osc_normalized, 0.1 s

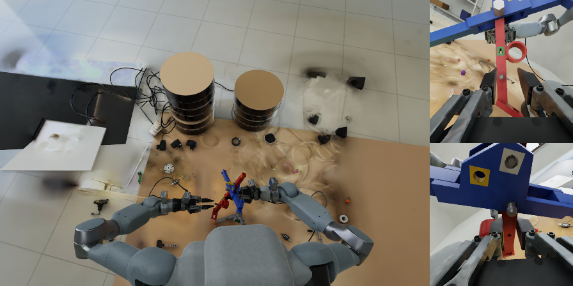R 300 -15 321, -2 100 -2, 86 1 -50, 18. L 273 61 294, -1 -100 0, -88 1 48, 30. Camera 66 52 1517, 40 -2 -92, -5 -100 0

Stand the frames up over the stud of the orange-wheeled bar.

[0.020, -0.002, -0.025, -0.023, -0.005, 0.009, 1.00, -0.010, 0.026, -0.017, 0.023, -0.007, 0.000, 0.39]
